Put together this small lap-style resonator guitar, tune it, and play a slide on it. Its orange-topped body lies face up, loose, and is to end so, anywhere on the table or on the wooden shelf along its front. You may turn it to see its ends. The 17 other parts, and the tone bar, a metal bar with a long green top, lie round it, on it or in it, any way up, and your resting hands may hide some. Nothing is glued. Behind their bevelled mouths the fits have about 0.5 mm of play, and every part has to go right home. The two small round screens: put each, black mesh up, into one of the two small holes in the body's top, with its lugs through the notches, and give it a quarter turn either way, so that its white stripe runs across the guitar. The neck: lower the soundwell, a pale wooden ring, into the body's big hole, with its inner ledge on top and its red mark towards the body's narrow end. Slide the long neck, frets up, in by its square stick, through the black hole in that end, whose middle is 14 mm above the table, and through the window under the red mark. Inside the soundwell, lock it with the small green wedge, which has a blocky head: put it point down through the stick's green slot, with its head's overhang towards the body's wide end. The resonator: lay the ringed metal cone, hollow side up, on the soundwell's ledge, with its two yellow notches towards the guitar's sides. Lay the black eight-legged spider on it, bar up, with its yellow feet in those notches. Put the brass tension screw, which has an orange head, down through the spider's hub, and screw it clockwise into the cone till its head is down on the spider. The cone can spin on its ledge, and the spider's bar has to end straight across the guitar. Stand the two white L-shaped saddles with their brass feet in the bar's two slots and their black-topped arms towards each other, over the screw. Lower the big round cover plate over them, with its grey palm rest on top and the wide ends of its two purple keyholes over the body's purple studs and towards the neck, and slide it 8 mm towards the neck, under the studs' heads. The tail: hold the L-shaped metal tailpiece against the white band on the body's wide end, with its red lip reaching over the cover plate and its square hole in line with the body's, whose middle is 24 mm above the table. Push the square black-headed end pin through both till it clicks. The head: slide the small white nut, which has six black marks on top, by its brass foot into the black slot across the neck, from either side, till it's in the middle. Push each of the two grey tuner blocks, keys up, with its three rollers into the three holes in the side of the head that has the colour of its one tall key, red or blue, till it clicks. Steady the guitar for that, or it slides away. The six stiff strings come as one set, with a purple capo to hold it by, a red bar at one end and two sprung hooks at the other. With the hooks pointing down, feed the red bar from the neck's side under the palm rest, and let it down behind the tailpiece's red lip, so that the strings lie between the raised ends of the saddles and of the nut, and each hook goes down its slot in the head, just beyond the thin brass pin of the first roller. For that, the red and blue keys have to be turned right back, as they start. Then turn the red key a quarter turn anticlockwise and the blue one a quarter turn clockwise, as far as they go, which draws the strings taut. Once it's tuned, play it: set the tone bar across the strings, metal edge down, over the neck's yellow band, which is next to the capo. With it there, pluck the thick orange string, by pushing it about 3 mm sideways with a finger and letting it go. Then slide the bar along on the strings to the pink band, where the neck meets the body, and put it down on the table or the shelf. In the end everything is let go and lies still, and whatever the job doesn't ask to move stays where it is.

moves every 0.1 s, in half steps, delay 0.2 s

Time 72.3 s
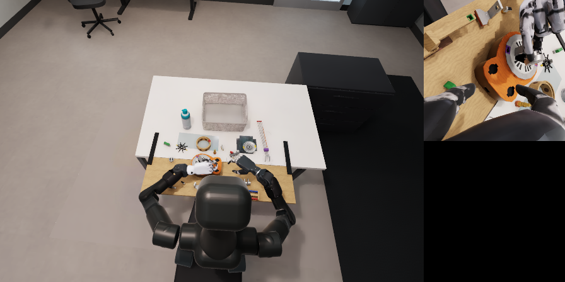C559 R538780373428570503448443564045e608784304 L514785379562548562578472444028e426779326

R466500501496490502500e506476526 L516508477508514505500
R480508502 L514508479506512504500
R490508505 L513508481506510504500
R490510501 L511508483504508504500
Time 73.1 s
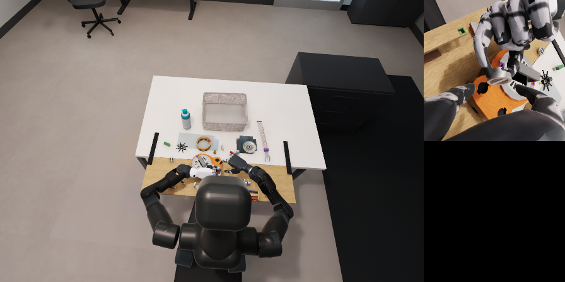C559 R527783372428569495443444560045e606782309 L520788371570546555568481430028e427777329

R498504502 L504504494
L502504496
L500504496
L500504496
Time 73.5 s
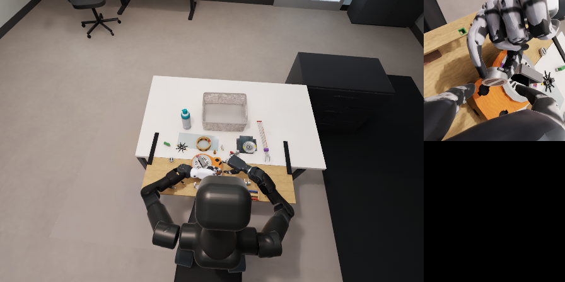C559 R527783373428569495443444560045e607781310 L520788370570546555567483428028e428776330

L500504498
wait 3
R494506498500498498500
R490510499
R488512497500498498500
R490506497e505488510
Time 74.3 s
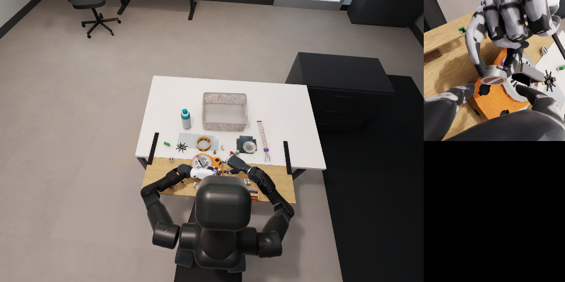C559 R527784373428570495443445561045e607781310 L520788370570546554567483428028e428776330

R490506497e507486509
R492508501
R496506502
R496506498
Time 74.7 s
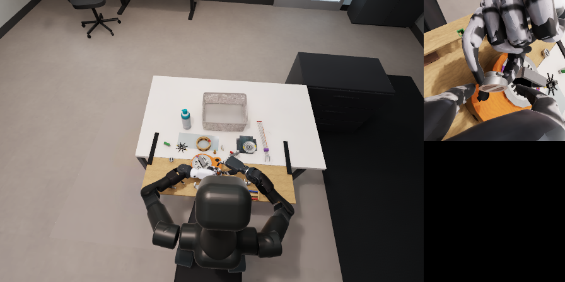C559 R524786372428569494442445560045e607780311 L520788370570546554567483428028e428776330

R496506498
R496504500e506492504
R496502500e506490506
hold
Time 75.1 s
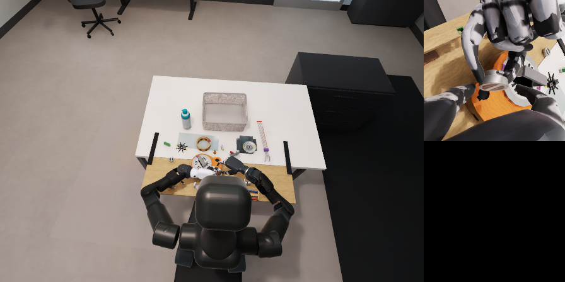C559 R523787373428569495442445560045e607780311 L520788370570546554567483428028e428776330

hold
hold
hold
R502500500498500500474
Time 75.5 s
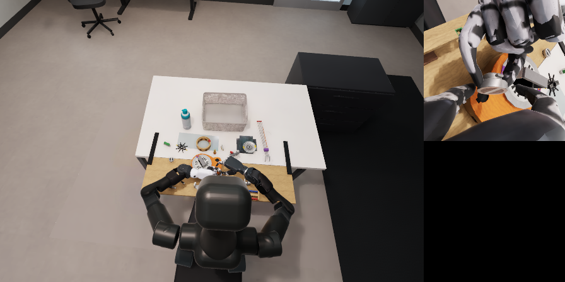C559 R523787372429570494442445560045e607779312 L520788370570546554567483428028e428776330

R502500500498500500474
R500500500500500500489
R500500500500500500489
R500500500500500500489
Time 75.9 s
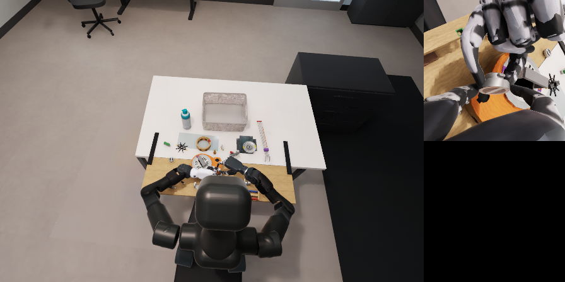C559 R523787372428570494442446560034e607779312 L520788370570546554567483428028e428776330

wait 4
L502500498500500500529
L500500498500500500529
R500500498500500500491 L500500500500500500515
R498498498500500500491
R500500498500500500491
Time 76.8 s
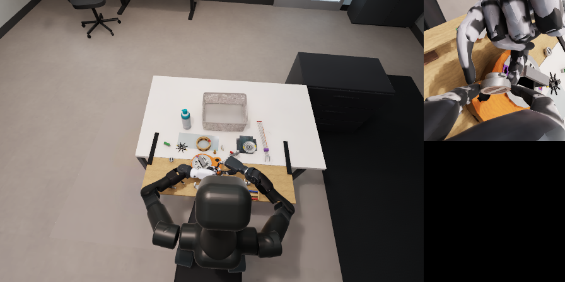C559 R523787373429570494442446561032e607779312 L520788370570546554567483428047e428776330

hold
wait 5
L490494495
L483490489
L481490487
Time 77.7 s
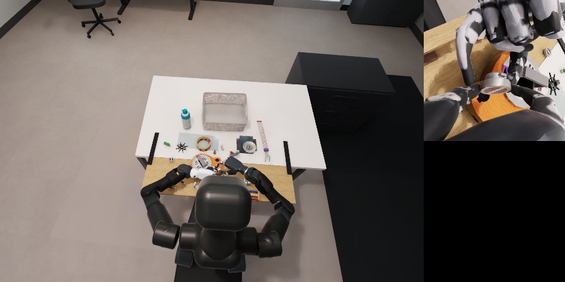C559 R523787373428570494442446561032e607779312 L520788370571546554567483427047e427776330

L487494493
L489494493
L489494493e482484499
L487492491e480482500
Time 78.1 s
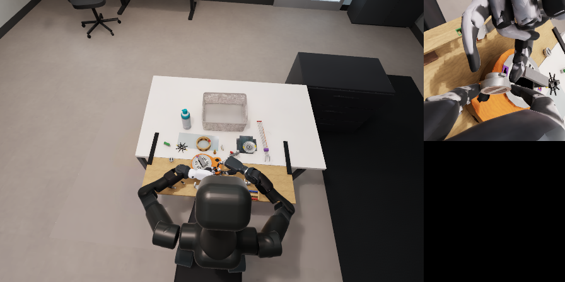C559 R523787373429570494442446561032e607779312 L517786368570545555567484427047e424774329

L487496491
L489490493
L492492495
L496496498
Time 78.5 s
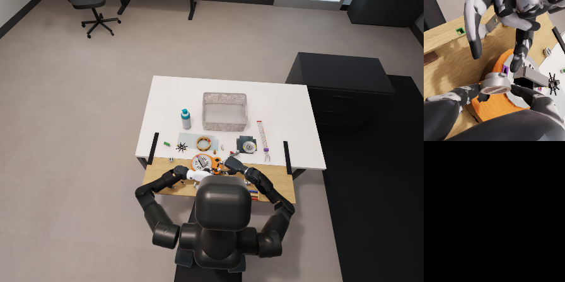C559 R523787373429570494442446561032e607779312 L515785366570546554567484427047e421773328

hold
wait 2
L482496503493486491500
L465494509491474483500
R497504508505506488490 L452502506486470479500
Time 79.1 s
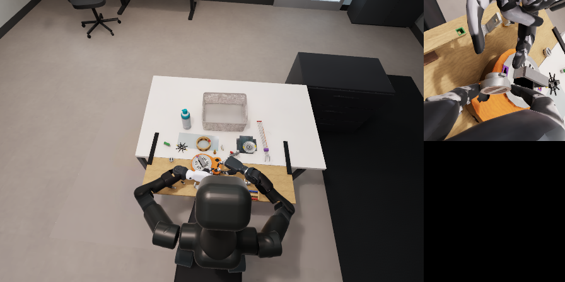C559 R523787373429570494442446561032e607779312 L514783367570545556569482430047e419773326

R495506516510512473490 L452506502484470479500
R491502517510512469490e492478529 L452506502484470479500
R489496519512512471490 L452504502484470479500e490546427
R490498521514512469490 L452504504482470481500e496548422
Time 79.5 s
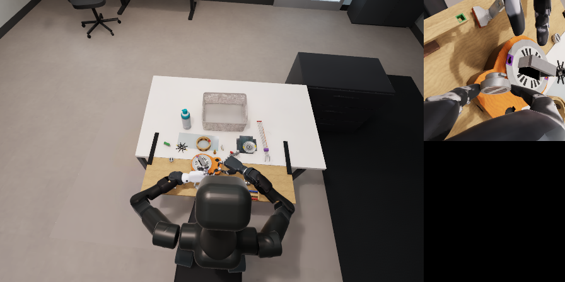C559 R524790375440580502439453564032e606777314 L505783368563540567578465448047e415779316

R487500519512512471490 L452504504480470479500
R483498517512510471490 L454506500480472478500
R483498519512510471490e452506528 L454502502480472479500
R483498519512512471490e444514523 L454502504480472479500e515540431
